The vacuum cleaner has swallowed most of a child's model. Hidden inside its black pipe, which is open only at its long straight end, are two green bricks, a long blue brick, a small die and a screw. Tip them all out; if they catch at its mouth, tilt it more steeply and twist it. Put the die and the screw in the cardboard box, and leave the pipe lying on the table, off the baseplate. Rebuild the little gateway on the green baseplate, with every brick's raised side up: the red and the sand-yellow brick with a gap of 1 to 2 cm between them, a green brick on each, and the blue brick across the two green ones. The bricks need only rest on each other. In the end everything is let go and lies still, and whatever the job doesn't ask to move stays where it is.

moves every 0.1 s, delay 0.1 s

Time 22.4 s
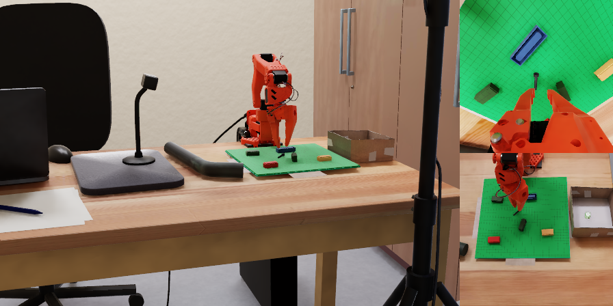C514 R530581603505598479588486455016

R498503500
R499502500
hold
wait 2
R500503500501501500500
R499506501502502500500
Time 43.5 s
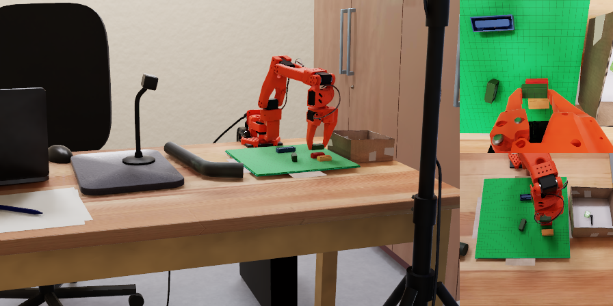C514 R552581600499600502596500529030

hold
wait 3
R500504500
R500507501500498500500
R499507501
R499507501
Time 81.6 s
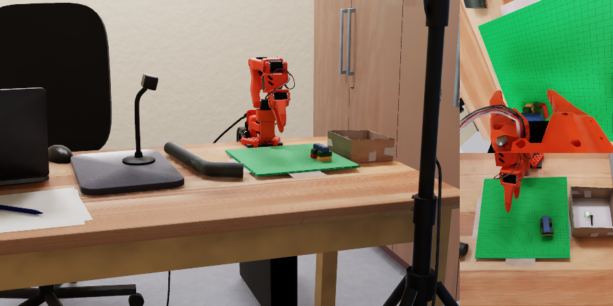C514 R528571603507589455502545589053

R495501501498503500500
hold
hold
hold
hold
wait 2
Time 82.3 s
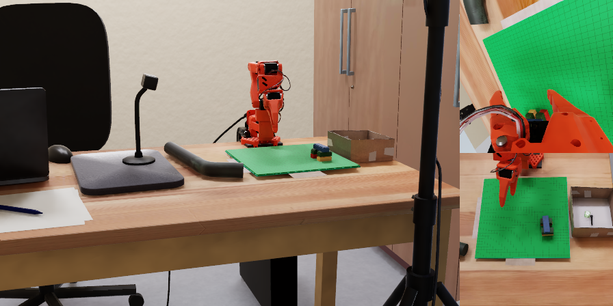C514 R527571604506588453505547588053

hold
hold
hold
hold
hold
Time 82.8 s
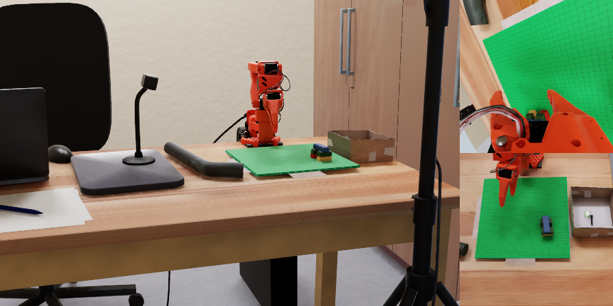C514 R527572604506588453505547588053

hold
hold
hold
hold
hold
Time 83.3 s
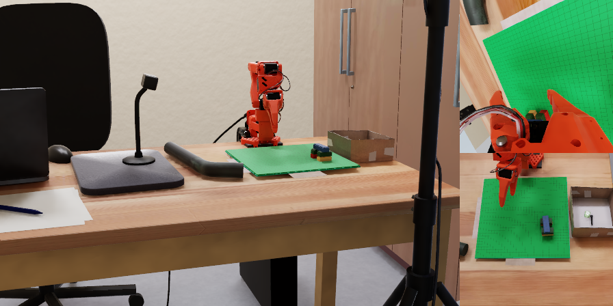C514 R527572604506588453505547588053

hold
hold
hold
hold
hold
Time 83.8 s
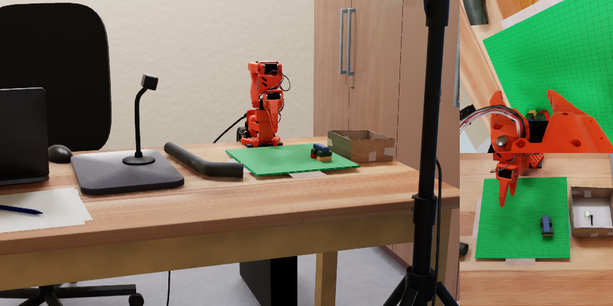C514 R527572604506588453505547588053

done
